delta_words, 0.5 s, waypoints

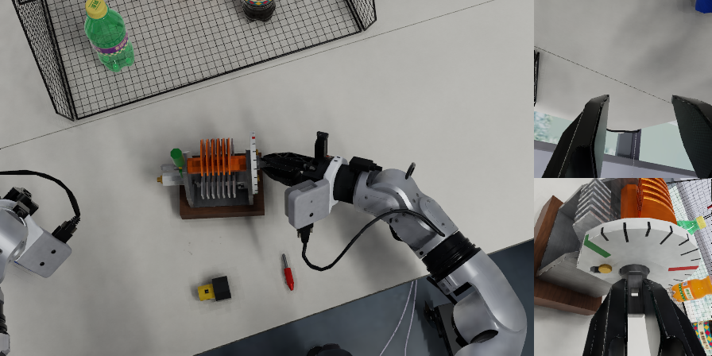R 2 804 286, -89 31 34, -3 -78 63, 10. L -347 814 226, -32 84 44, -67 13 -73, 44. Camera 917, 0 95 31, 100 0 0

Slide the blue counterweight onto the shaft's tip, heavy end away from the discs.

R right 0 close 10 L down 57 near 52 tipnear 16 ccw 14 tipright 10 open 1
